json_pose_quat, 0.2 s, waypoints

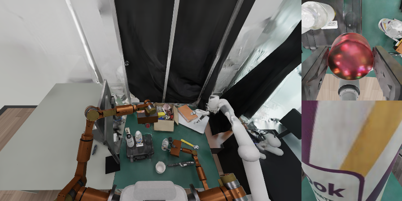R 450 -148 85, 34 91 -21, 94 -35 0, 58. L 473 35 444, -1 0 -100, 10 -99 0, 31. Camera -59 18 1329, 68 -1 -74, 0 -100 0
{"right": {"position": [0.450, -0.148, 0.085], "rotation": [0.358, -0.641, -0.442, -0.515], "gripper": 0.058}, "left": {"position": [0.473, 0.035, 0.444], "rotation": [0.001, 0.999, 0.052, -0.003], "gripper": 0.031}}

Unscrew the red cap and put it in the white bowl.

{"right": {"position": [0.450, -0.148, 0.082], "rotation": [0.357, -0.642, -0.439, -0.517], "gripper": 0.048}, "left": {"position": [0.474, 0.036, 0.443], "rotation": [0.003, 0.999, 0.052, -0.002], "gripper": 0.020}}
